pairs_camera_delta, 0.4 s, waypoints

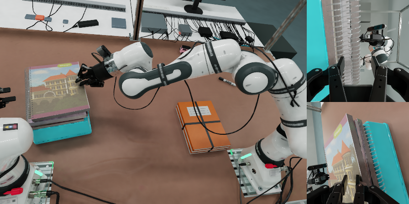R -327 -89 846, -87 29 40, 49 54 68, 22. L -578 -30 767, 91 -19 36, 18 -59 -78, 53. Camera 865, 18 -60 -78

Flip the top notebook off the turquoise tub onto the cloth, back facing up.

R: position x=+10 y=-5 z=-1 rotation rx=+0.2 ry=-1.0 rz=+0.7 grip=+1 | L: position x=+13 y=-3 z=+9 rotation rx=-0.2 ry=+0.1 rz=-0.1 grip=-1
